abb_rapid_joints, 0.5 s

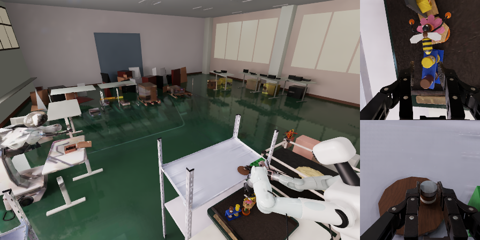R joints 66 -71 -72 76 -40 42 5, 703 -59 338, 95 21 -22, 22 -97 2, 23. L joints -108 50 72 -83 -85 -77 147, 499 157 302, 30 -32 -90, -94 8 -34, 33. Camera -117 1122 1421, 79 -45 -42, -49 -87 0
T_ROB_R: MoveAbsJ [66.1,-71.3,-72.2,75.6,-39.8,41.6,5.5], vmax, fine, tool0;
T_ROB_R: g_MoveTo 23.0;
T_ROB_L: MoveAbsJ [-107.8,49.5,72.2,-82.5,-85.0,-76.7,147.0], vmax, fine, tool0;
T_ROB_L: g_MoveTo 33.1;

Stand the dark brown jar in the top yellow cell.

T_ROB_R: MoveAbsJ [59.5,-66.5,-71.5,83.2,-55.0,44.2,13.3], vmax, fine, tool0;
T_ROB_R: g_MoveTo 0.0;
T_ROB_L: g_MoveTo 33.2;
